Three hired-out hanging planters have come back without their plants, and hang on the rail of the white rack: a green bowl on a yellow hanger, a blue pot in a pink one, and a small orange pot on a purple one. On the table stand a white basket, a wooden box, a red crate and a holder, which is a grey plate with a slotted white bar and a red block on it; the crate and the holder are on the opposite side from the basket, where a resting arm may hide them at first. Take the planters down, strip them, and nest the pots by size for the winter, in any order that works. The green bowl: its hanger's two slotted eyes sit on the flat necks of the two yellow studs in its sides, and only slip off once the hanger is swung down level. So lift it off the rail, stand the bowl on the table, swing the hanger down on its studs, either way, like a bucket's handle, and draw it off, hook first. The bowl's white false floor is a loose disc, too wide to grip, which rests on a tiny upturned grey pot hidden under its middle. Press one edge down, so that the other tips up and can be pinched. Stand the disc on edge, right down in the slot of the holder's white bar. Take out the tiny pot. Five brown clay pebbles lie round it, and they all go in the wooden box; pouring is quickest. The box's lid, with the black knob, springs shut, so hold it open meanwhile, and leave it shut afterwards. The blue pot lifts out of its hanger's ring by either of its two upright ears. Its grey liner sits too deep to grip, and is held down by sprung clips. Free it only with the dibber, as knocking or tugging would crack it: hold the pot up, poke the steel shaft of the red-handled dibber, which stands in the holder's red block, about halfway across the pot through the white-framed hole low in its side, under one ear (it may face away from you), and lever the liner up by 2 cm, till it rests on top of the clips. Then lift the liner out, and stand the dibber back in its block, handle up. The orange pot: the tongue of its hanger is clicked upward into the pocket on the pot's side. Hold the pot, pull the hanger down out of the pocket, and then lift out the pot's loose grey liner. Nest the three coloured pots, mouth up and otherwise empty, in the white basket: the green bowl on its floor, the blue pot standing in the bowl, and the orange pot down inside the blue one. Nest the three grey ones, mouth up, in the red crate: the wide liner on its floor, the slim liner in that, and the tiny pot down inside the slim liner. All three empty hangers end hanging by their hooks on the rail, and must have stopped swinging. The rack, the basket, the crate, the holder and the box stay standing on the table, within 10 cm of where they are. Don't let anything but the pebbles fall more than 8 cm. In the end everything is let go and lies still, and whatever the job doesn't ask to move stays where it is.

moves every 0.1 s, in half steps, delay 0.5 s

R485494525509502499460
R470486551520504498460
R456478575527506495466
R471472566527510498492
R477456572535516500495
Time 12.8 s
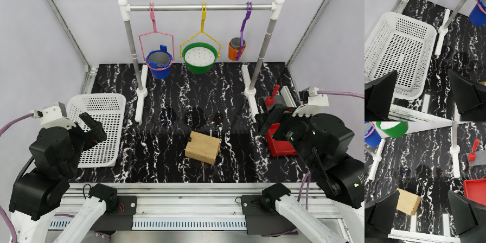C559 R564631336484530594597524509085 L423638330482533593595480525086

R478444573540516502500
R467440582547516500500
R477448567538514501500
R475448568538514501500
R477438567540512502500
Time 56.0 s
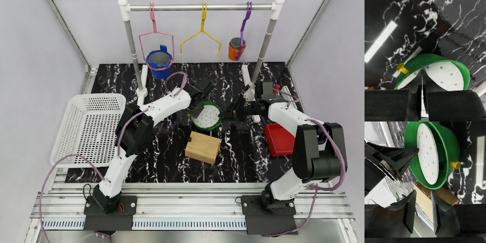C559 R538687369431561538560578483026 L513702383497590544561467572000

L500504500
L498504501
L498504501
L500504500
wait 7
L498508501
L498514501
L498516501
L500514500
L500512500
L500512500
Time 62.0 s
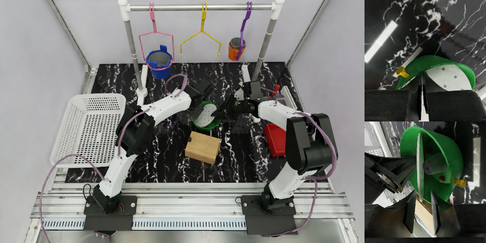C559 R531692374434564538563576482026 L513705383497590543561467572000

R499500498498500501484
R501502497
hold
hold
hold
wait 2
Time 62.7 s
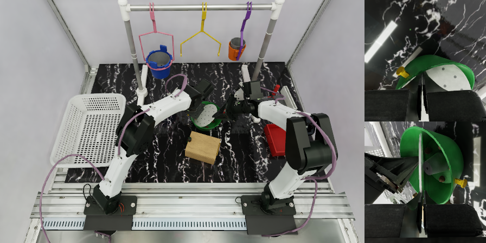C559 R531692374434564538563576481003 L514705383497590544561467572000

hold
R504488495
R509476492
R521450485 L500482500
R529424478 L499464498
R541398471 L496444500
R546378468507498500497 L494424506
R558380468512496497497 L482402517506500494500
R571396467515498494497 L468388524508500493500
R586428472515500486497 L474400522510510494540
R592454478518502483497 L490404522513520495540
R592466483522502478497 L511410514517530493540
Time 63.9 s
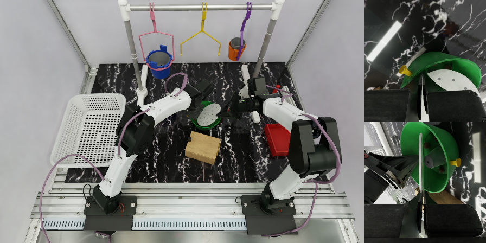C559 R537684372435566538563574478003 L511703381494591540562472573000

R566474486519500482497 L521420511515528491515
R569472491524500479497 L524422514515530491511
R574472496525502476497 L527422514517532490505
R592470499528504472497 L531420514517536490500
R576472499525504476497 L532420516518530487500
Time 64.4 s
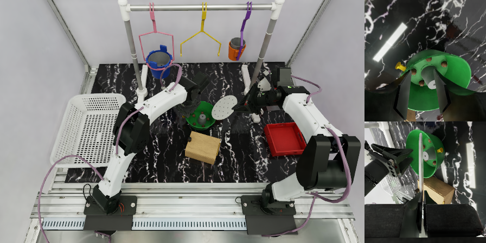C559 R552672370441567545566572480003 L505698383491592538566477571041

R576470499524504474497 L535418516520532486500
R576468499526502473497 L538416517520534486500
R592466499528504469497 L541414518521538485500
R576468499524504474497 L542414517520532483500
R576466499523502472498 L545414517522532482500
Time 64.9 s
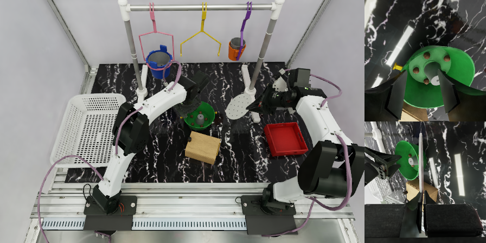C559 R565671370449568553572567483003 L505698382492592539577481561052

R577464496522500471497 L546412515520534483500
R592464494525500467497 L549412515523540484500
R576466495520500472497 L548414514522534482500
R575468493519498470497 L551412516522534482500
R575466493517496469497 L550414514522536482500
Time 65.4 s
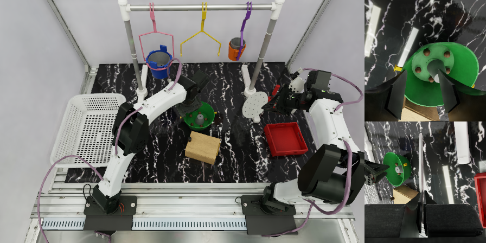C559 R581670370461568562579559485003 L505697382495592539587484547052

R590466491517498466497 L552416513520540483500
R602470503515498463497 L555416514523544484500
R599482514512494461497 L557416513523548484500
R584490520509492464497 L558414515523546484500
R579502535506488466497 L559416514522546482500
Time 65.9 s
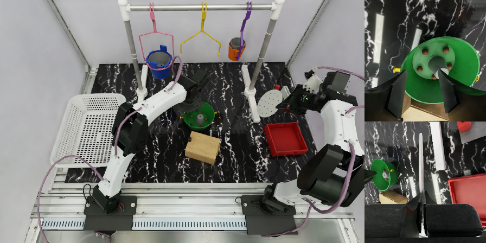C559 R594668370470568567586549489003 L506696382499591540594487533052

R574504547505488465497 L558418515522546482500
R571500558506486464497 L560418515522544482500
R568500567506486464497 L560418515524544481500
R565500575506486464497 L563420516524544481500
R564498585508484463498 L563424516522544482500
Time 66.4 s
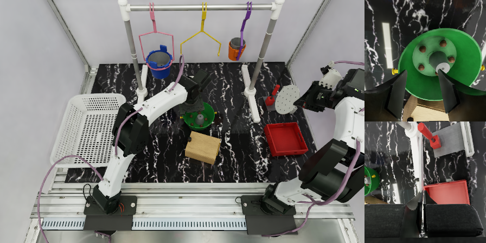C559 R611665372481567571593535492003 L508696381504592540599491511052

R546494566508488470497 L559424516521536481500
R543498565508486470497 L560428515522538482500
R543496565508486470497 L562434514522540482500
R548494574508486470497 L564438513520540483500
R537512559506490475497 L568442513520546483500
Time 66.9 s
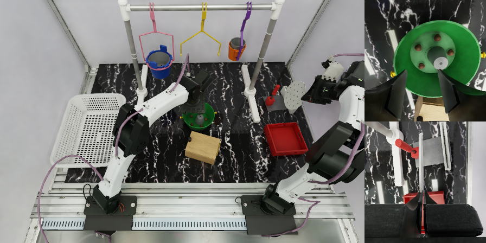C559 R623669384486571570598520499003 L510696380510591539599494490052

R525522539505492481497 L568448513519548484500
R518518522506494483497 L566450514519544484500
R514506515508496486497 L569458515520546486500
R509504511506496490497 L568464513518546487500
R505502509504498491497 L568468513517544485500
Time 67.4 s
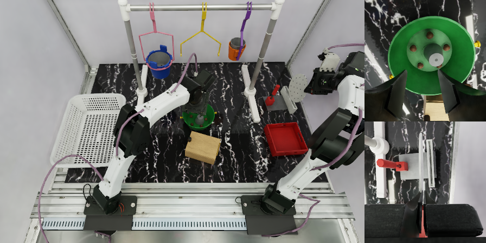C559 R629672394489571569599509505003 L512695379514591539596496473052

R505498509505498492497 L568468513517540485500
R505498509505498492497 L566464514518538483500
R502500508503498494497 L566464514518536483500
R503500505503498494497 L568464513516536484500
R500500504 L564464513515530482500
